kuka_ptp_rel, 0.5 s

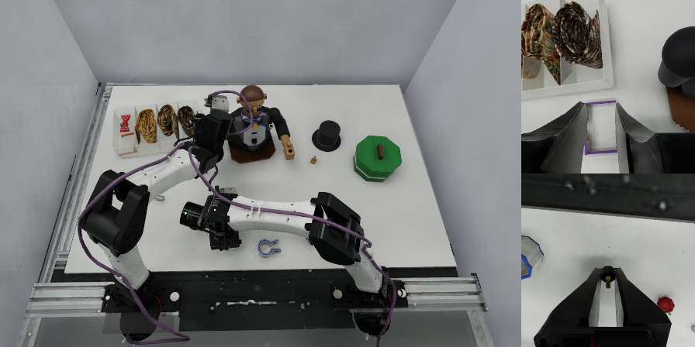R joints 73 120 96 -60 15 67, 132 84 45, 26 1 -96, -9 100 -2, 15. L joints -32 101 68 -2 -38 -7, 446 153 137, 87 19 -45, 8 -97 -25, 27. Camera -170 17 962, 50 -3 -87, -2 -100 3

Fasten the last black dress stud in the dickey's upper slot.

R: PTP_REL {A1 -0.24, A2 -1.09, A3 -1.21, A4 1.22, A5 -0.16, A6 -0.34}
R: GRIP(0.0)
L: GRIP(28.3)
